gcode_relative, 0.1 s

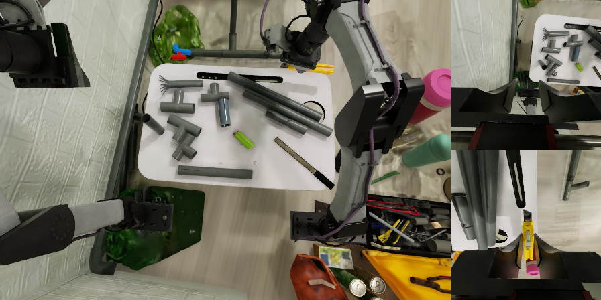R 470 -187 75, 8 21 -97, 99 -11 6, 25. L 273 330 303, 47 1 -88, 3 -100 1, 54. Camera 56 -2 712, 22 4 -98, 6 -100 -3

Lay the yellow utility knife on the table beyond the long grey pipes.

T1 G91 G1 X-1.0 Y-0.1 Z-4.2 A0.1 B0.5 C-0.2 S0.0
T2 G91 G1 X0.0 Y0.0 Z0.0 A0.0 B0.0 C0.0 S55.0
